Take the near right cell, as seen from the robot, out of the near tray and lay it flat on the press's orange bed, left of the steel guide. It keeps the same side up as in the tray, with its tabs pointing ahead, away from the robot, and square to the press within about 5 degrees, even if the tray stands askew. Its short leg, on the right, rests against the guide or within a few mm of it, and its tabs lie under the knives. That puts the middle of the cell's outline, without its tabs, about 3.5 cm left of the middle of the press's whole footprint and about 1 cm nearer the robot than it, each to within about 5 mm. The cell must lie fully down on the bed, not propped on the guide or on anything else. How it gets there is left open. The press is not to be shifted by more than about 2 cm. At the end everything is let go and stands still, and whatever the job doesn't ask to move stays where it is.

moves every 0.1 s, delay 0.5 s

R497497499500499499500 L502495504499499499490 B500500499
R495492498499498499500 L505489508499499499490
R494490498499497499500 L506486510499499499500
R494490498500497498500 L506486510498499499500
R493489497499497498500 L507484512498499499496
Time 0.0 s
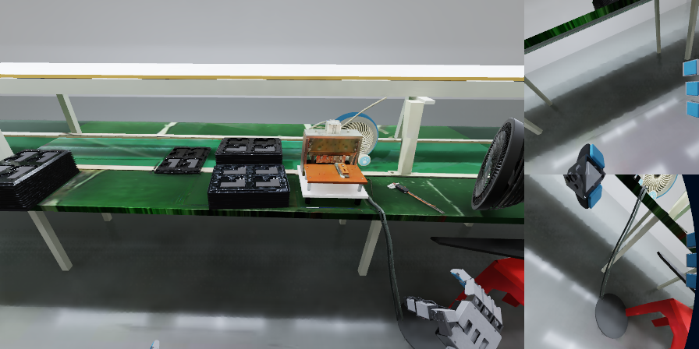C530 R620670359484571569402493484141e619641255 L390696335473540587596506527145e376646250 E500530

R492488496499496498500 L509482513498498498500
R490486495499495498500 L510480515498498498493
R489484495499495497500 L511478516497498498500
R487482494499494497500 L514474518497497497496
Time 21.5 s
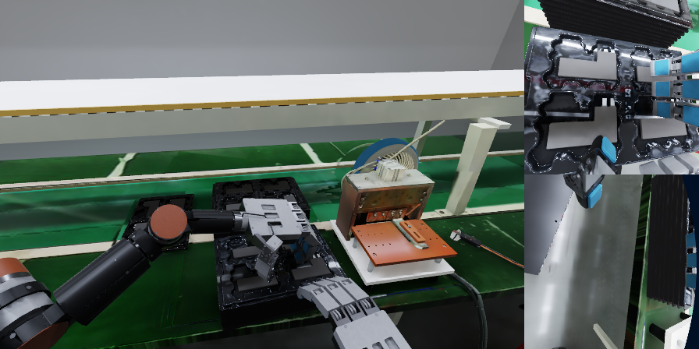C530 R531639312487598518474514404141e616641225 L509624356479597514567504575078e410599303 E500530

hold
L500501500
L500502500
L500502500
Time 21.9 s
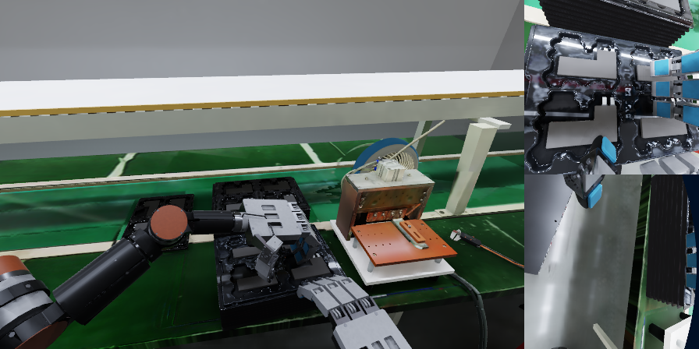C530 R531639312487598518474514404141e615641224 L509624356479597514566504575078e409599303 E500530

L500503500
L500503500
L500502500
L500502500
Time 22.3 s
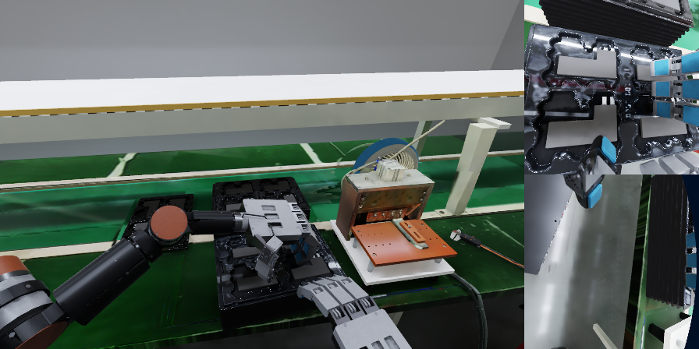C530 R531639312487598518474514404141e615641224 L509624356479597514567504575078e409599303 E500530

L500502499
L500502499
L500502500e496497502
L500502500e495497503
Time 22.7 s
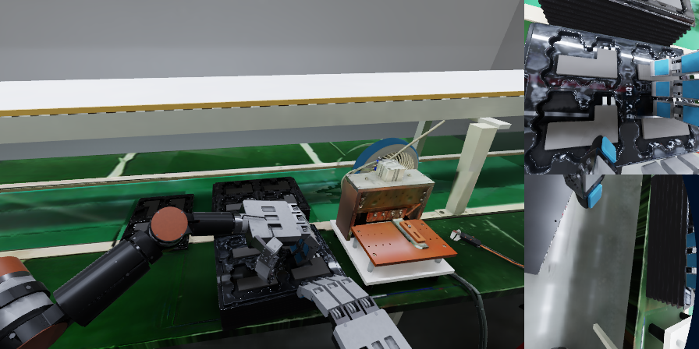C530 R531639312487598518474514404141e615640224 L509625356479597514567504575078e409599303 E500530

L499502501
L499502500
L500500500
hold
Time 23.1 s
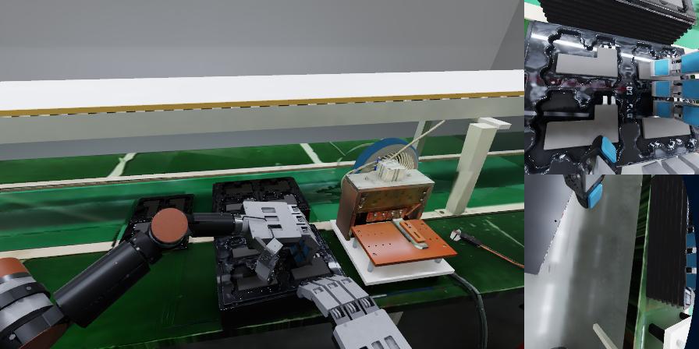C530 R531639312487598518474514404141e615640224 L509626356479597514567504575078e409599303 E500530

L500500500
hold
L500499499
L500499498
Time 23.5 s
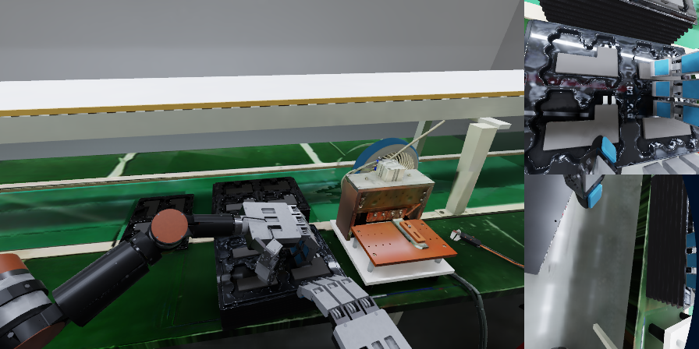C530 R531639312487598518474514404141e615640224 L509626356479597514566504575078e408599304 E500530

L501499498
L501500498
L500500498
hold
L500500498
L501500497
L501500498
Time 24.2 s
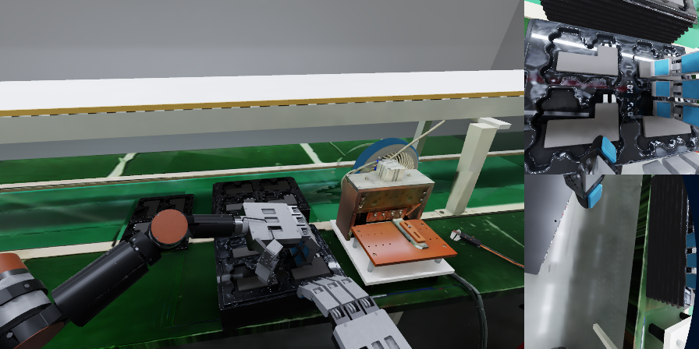C530 R531639312487598518474514404141e615640224 L509626355479597514567504575078e408599304 E500530

L501500498
L501501498
L500501498
L500500497
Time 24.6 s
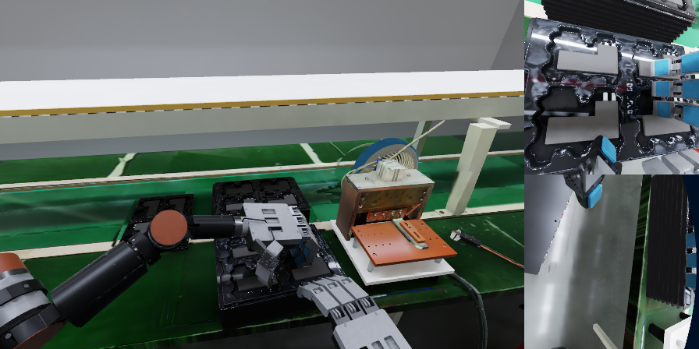C530 R531639312487598518474514404141e615640224 L509626354479597514567504575078e407599304 E500530

L501500497
L501500498
L501500498
L501500497
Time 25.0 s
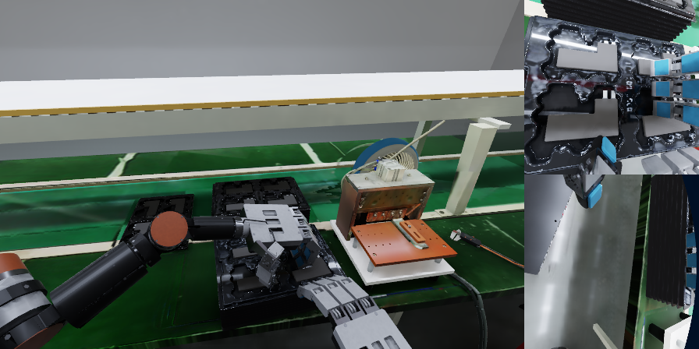C530 R531639312487598518474514404141e615640224 L509626354479597514567504575078e407599304 E500530

L500500500
L500500500
hold
hold
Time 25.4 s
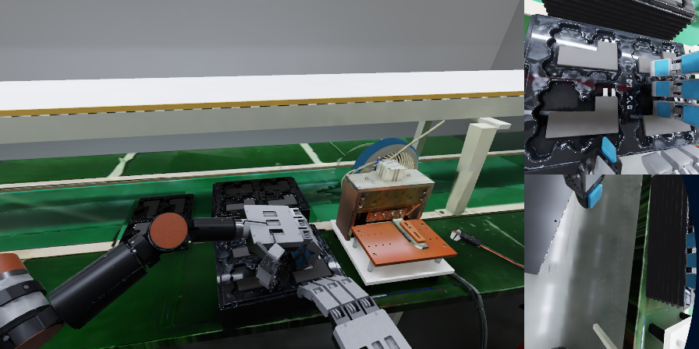C530 R531639312487598518474514404141e615640224 L509626353479597514566503575078e407599304 E500530

hold
L500501499
L500499499
L501497499
